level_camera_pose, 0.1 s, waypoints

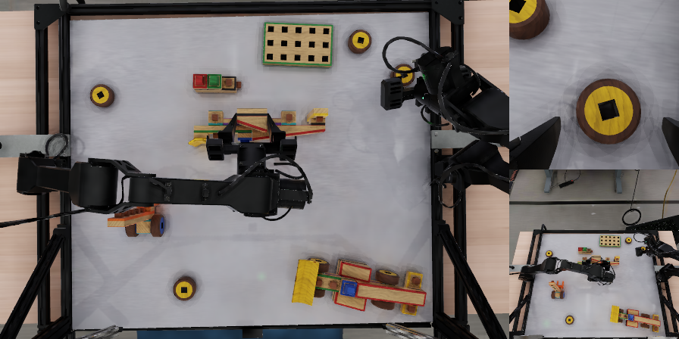R 346 820 205, -8 87 48, 98 0 18, 71. L -7 773 112, 0 50 87, 100 0 0, 63. Camera 858, 0 100 0, 100 0 0
R586705301492587548598500518071 L498693278500550587600500500063

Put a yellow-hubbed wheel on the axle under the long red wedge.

R586709304491587549598500519071 L498694278500550587600502499022
